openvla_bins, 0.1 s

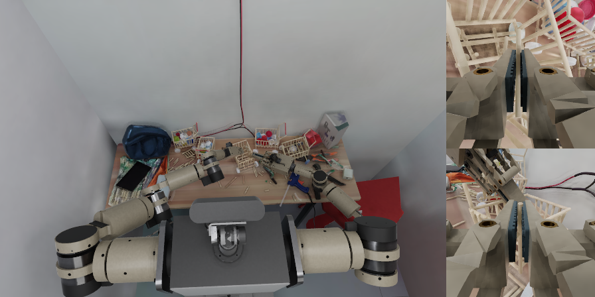R 156 33 1307, -83 -28 47, 48 -78 39, 4. L 90 17 1364, 49 -4 87, 81 -35 -47, 4. Camera 1267, -2 -52 -85

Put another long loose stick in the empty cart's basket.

128 128 128 128 128 128 6 128 128 129 128 127 127 0
